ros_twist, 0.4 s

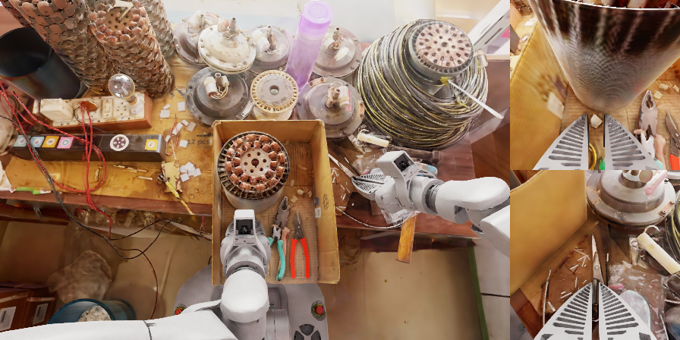R 647 -293 19, 36 28 -89, 60 -80 0, 7. L 548 7 28, 53 1 -85, 1 -100 0, 26. Camera 442 -5 792, 30 -2 -95, -2 -100 1

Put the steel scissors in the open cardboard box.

right_twist: {linear: {x: -0.024, y: 0.012, z: 0.078}, angular: {x: 0.02, y: -0.03, z: -0.25}}
right_gripper: {position: 0.000}
left_twist: {linear: {x: -0.013, y: 0.000, z: 0.086}, angular: {x: 0.00, y: 0.00, z: 0.00}}
left_gripper: {position: 0.028}
